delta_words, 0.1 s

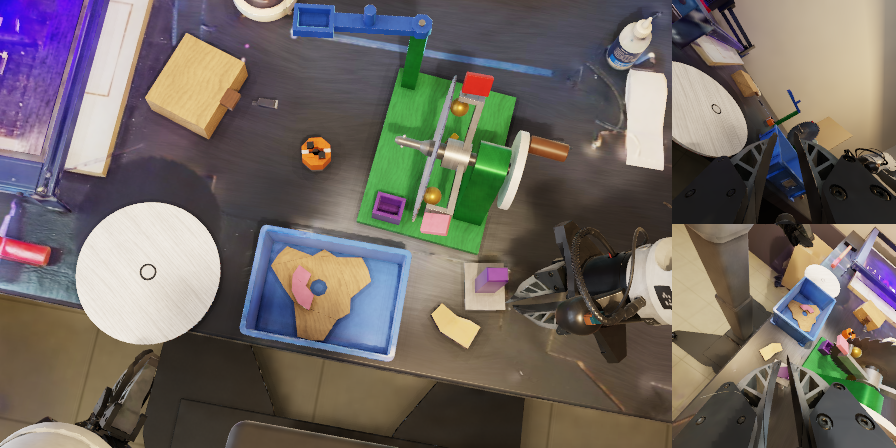R 200 892 125, -57 82 1, -39 -28 88, 13. L -220 962 68, 46 -4 89, 41 -88 -25, 26. Camera 1068, 0 97 23, 100 0 0

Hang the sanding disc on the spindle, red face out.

R tipaway 0 open 1 L down 17 near 7 tipnear 2 ccw 4 tipright 6
